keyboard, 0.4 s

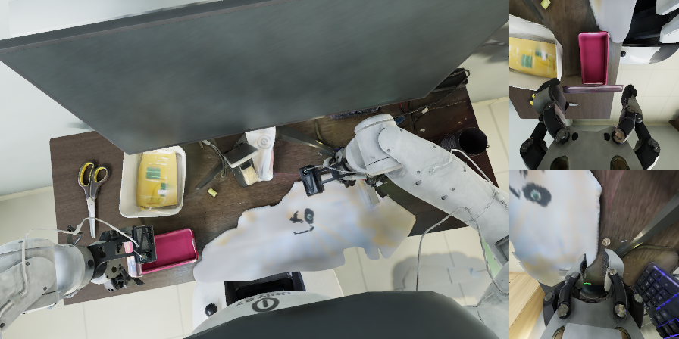R 209 838 157, -13 99 -4, -28 0 96, 27. L -263 743 -48, 34 94 6, 22 -1 -98, 100. Camera 902, 0 98 19, 100 0 0

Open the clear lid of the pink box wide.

L> a24 r8 s6 i3 l11 x10
